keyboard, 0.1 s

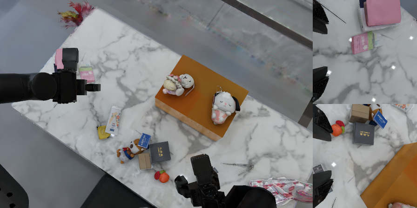R 120 970 39, -12 91 40, 97 2 24, 58. L -277 1023 368, 1 94 33, 100 0 -1, 63. Camera 1122, 0 96 28, 100 0 0

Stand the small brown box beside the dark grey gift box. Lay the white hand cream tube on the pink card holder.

R> a19 f4 w2 x1 L> d10 f1 s12 e1 x1
